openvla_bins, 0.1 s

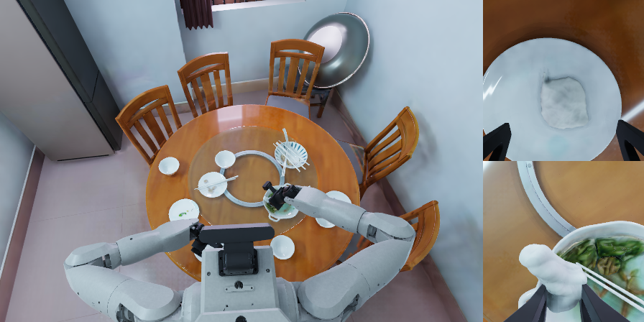R 158 210 1449, -35 29 89, 63 -63 45, 27. L -167 427 1382, 17 63 76, -52 71 -48, 89. Camera 1459, 0 -56 -83

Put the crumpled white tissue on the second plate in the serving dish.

136 129 128 128 129 129 69 128 128 129 128 128 128 254
